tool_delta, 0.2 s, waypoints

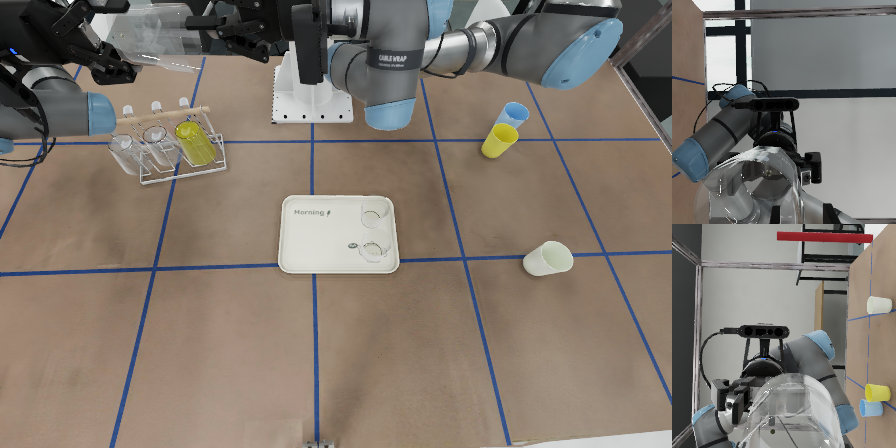R -257 254 392, 100 0 4, 0 100 0, 66. L -175 218 393, -100 4 -4, -4 -100 0, 32. Camera 704, 4 91 41, 100 -5 0

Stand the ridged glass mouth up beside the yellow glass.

R499499504500500500460 L500499504500500500499
